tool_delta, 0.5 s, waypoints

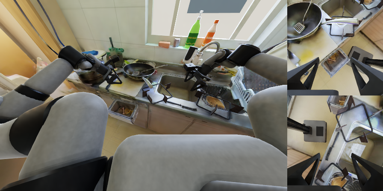R 282 311 396, -38 93 -1, -4 0 100, 89. L -166 297 443, 56 77 31, 48 0 -88, 89. Base. Camera 501, 0 72 70, 100 0 0

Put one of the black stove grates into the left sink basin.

R500500500500500500499 L500500500500500500500 B524496503
